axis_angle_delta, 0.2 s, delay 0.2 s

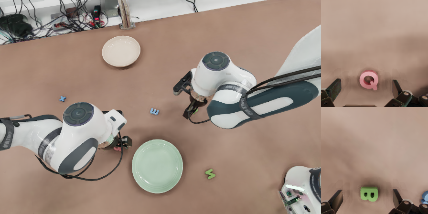R 394 -209 15, 0 0 -100, 59 -81 0, 84. L 303 156 12, -3 0 -100, -15 -99 1, 84. Camera 141 1 747, 38 -8 -92, -22 -98 0

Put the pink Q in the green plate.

right position: 0.0 0.0 0.0; rotation: 0.24 -0.96 -0.12 0.1; gripper: 8.4
left position: 0.3 -0.4 0.3; rotation: 0.08 -0.99 0.14 1.5; gripper: 8.4
